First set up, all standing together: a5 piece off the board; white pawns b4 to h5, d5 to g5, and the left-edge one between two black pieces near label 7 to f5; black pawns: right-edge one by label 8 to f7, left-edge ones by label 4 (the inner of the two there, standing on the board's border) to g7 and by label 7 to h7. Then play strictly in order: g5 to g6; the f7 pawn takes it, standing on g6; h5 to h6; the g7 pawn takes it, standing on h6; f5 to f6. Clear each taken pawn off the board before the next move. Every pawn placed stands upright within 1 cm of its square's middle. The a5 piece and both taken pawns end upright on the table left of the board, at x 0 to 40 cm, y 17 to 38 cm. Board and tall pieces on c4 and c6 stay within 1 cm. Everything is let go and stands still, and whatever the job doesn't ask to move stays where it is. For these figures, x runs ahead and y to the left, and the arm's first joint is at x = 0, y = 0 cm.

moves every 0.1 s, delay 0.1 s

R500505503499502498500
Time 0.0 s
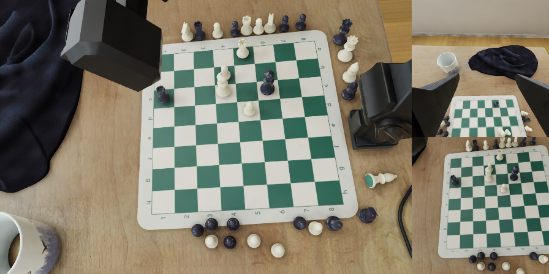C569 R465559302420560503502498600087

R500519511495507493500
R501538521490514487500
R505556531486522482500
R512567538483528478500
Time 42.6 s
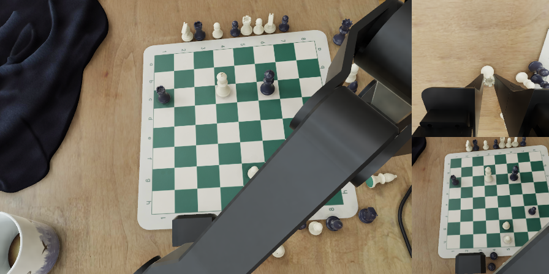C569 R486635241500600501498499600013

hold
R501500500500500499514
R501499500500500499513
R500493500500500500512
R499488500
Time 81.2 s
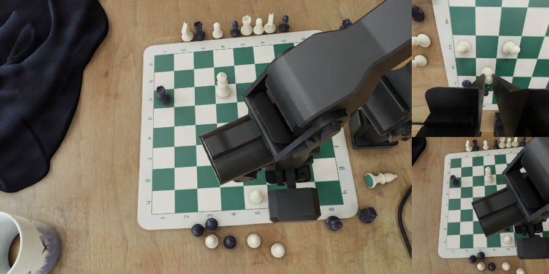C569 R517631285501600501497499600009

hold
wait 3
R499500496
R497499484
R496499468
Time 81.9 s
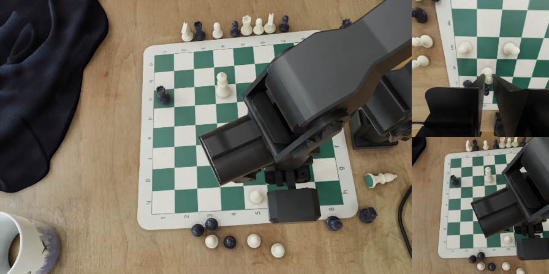C569 R516631282500600501497499600009

R499500455
R504501446499501499492
R511502443
R516504446
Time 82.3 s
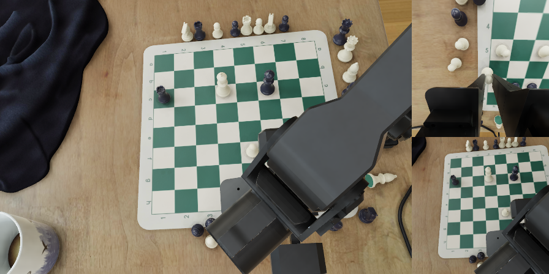C569 R517631266500600502497498600009

R518504456
R512503472
R505501488
R501500497
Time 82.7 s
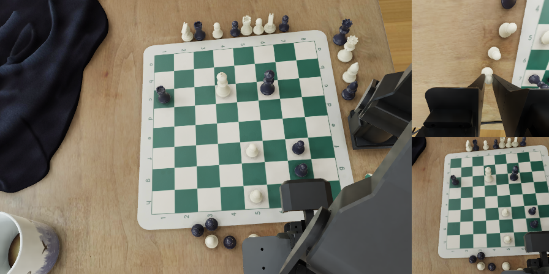C569 R522633251500600501498499600009

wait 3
R500501500
R500504500
R500505500
R500505500
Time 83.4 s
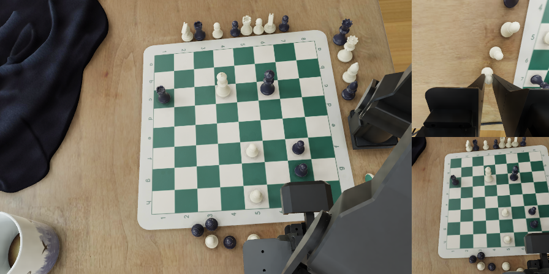C569 R522634251500600501498499600009

R500504499
R500504499
R500504500
R501503499
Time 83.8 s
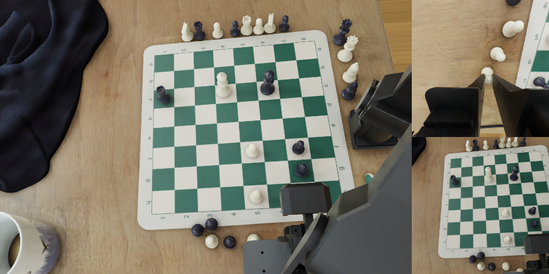C569 R522635250500600501498499600009

R501502499
R500501500
hold
hold
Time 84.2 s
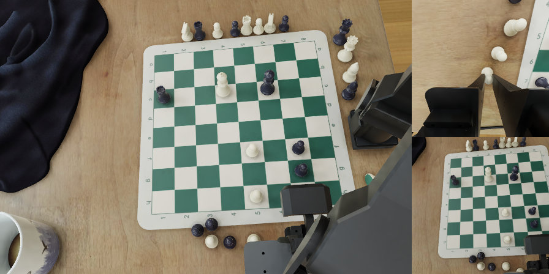C569 R522636250500600501498499600009

R500500500500500500517
R500499500500500500517
R500493500499500500515
R499488500
R500484499
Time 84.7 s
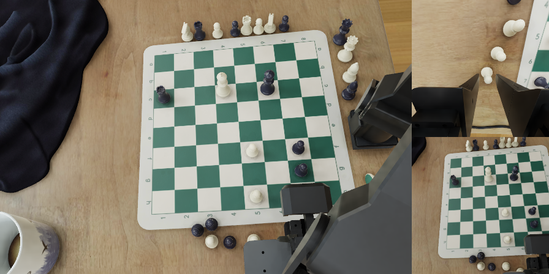C569 R522634250500600501498499600025

R500486499
R499491499
R500497500
hold
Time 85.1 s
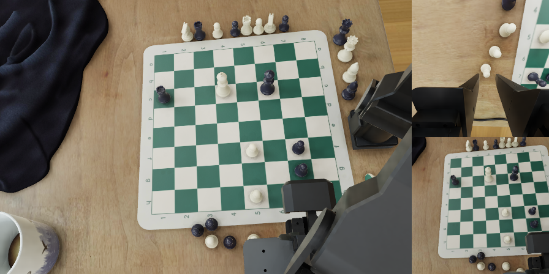C569 R522630250500600501498499600025

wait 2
R498498503
R493497515
R489496531
R489495545
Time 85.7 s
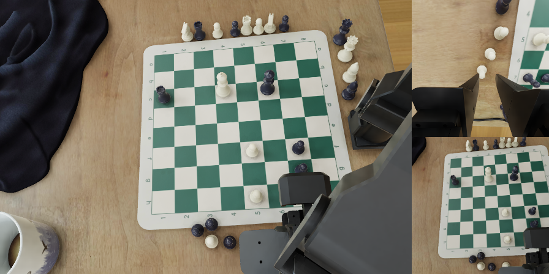C569 R520629256500600501499499600025

R492495553501499500500
R498497558
R504500558
R510502553
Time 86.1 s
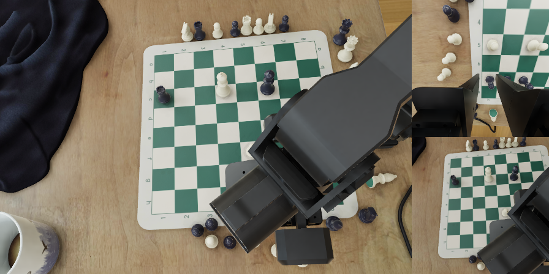C569 R519628278501600501498499600025

R515504545
R517505536501499500500
R514505525
R509503515
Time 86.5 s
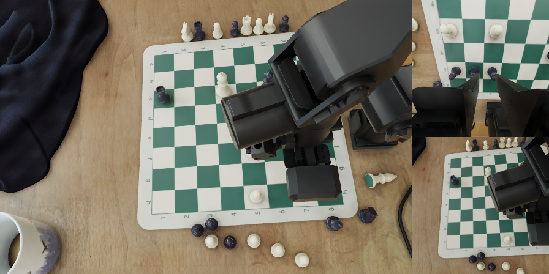C569 R525629293501600501497499600025

R503501506
hold
hold
hold
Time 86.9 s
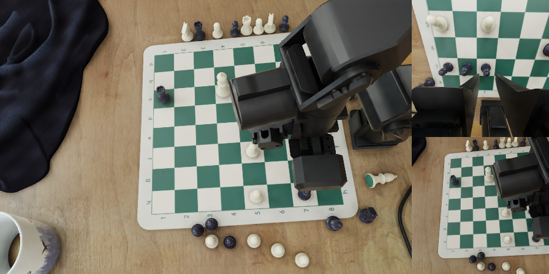C569 R526630294501600501497499600025

hold
R500502500
R500504500
R500505500
R500505500
R500505499
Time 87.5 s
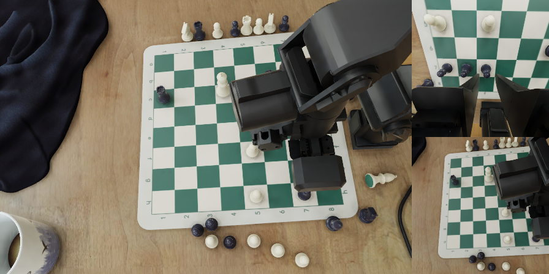C569 R526631294501600501497499600025

R500505500
R500505500
R500504500
R500504500
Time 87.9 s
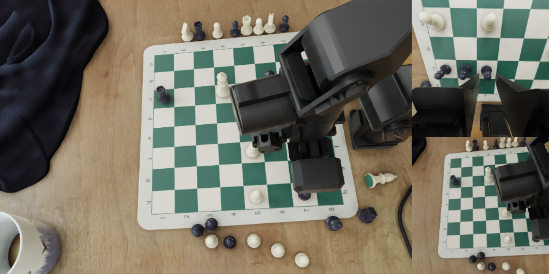C569 R526633294501600501497499600025

R500505500
R500505500
R500504500
R500502500
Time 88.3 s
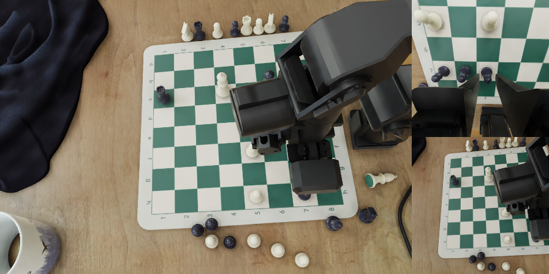C569 R526635294501600501497499600025

hold
hold
hold
R499500500500500501475
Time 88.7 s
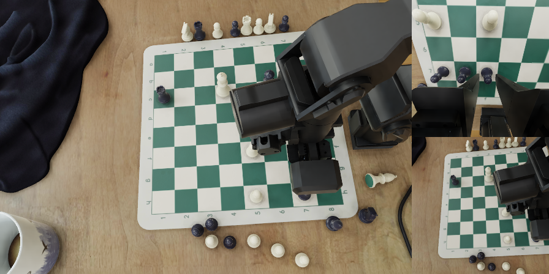C569 R526635294501600501497499600025

R500500500500500501475
R500500500500500500489
R500500500500500500492
R500500500500500500492
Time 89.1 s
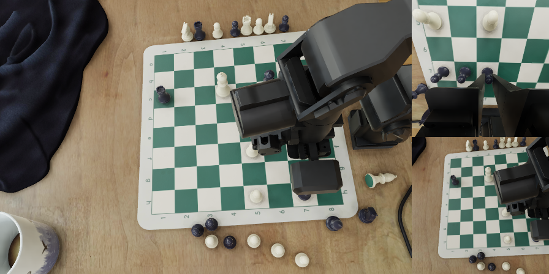C569 R525635294500600501497499600009

R500500500500500500492
R500497499
R499495498
R495493495
R493492493
R491492491
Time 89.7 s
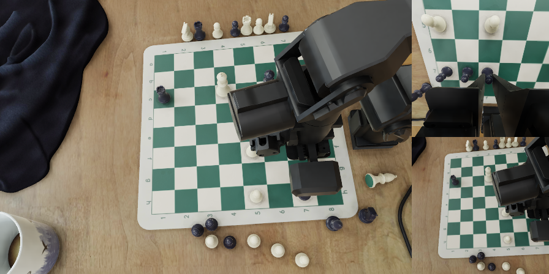C569 R524633293500600501497499600009

R493494493
R496497496
hold
hold
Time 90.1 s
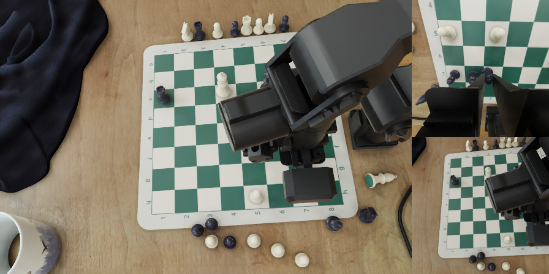C569 R522631291500600501497499600009

hold
R497500497
R495501494
R494501493
R494501494
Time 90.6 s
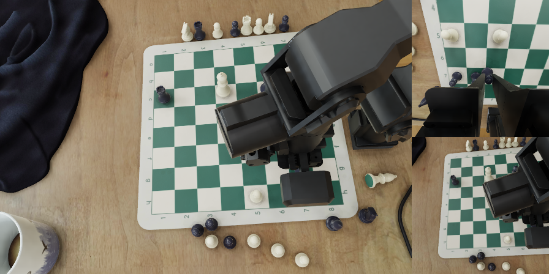C569 R521631289500600501497499600009

R494500494
R495500495
R496500497
R497502498
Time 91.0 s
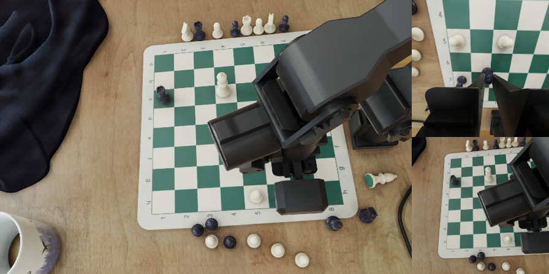C569 R519631287500600501497499600009

R497502497
R497503496
R497502496
R497502497
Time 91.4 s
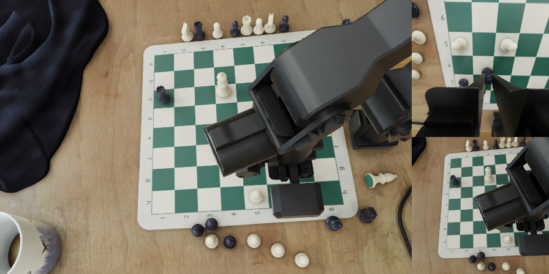C569 R518632286500600501497499600009

R497502497
R497502497
R498503498
R498504499
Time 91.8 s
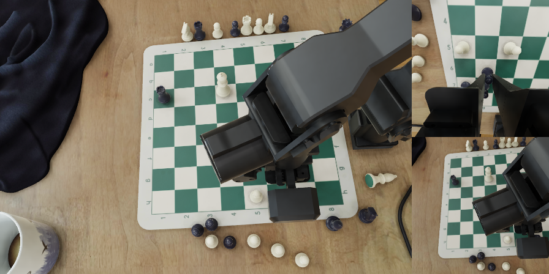C569 R517633285500600501497499600009

R499505499
R499505499
R499504499
R500503499
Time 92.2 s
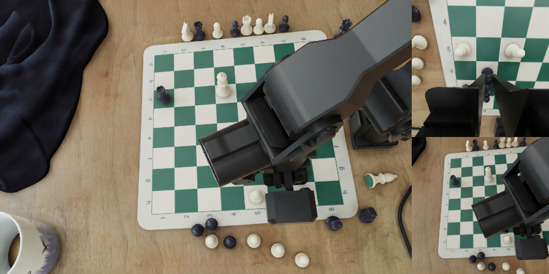C569 R516635284500600501497499600009

hold
hold
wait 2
R500500501500501500517
R500499500500500500517
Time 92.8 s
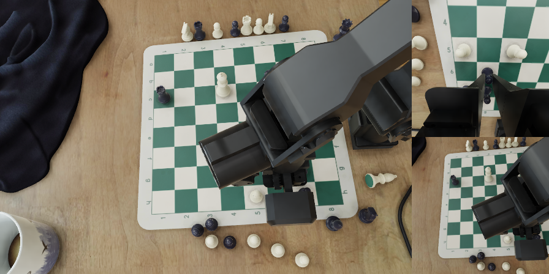C569 R516635284500600501497499600009

R501494500500500500515
R500488499
R499484500
R499486500
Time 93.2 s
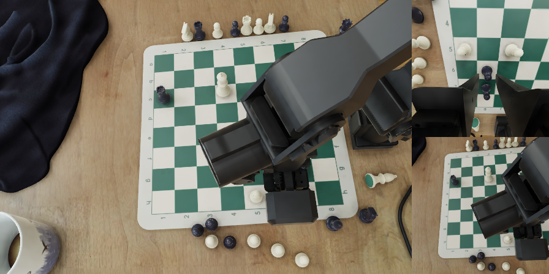C569 R516632284501600501497499600025

R499492500
R499497500
hold
hold
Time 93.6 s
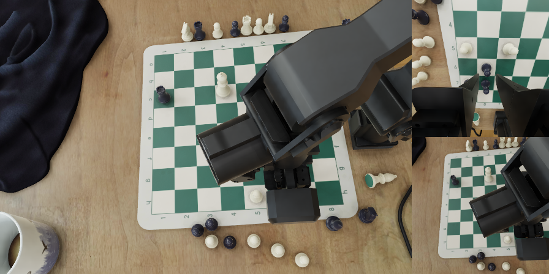C569 R516630284500600501497499600025

R494498494
R481498481
R471499470
R474500473
R488500487
